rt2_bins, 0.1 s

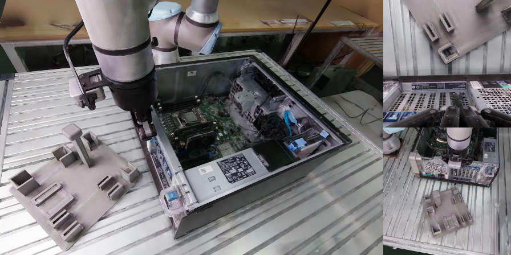R 459 -204 152, 0 12 -99, -100 0 0, 0. Camera 721 -273 495, -55 38 -74, 42 90 15

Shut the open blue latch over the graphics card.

0 128 128 127 128 128 128 255
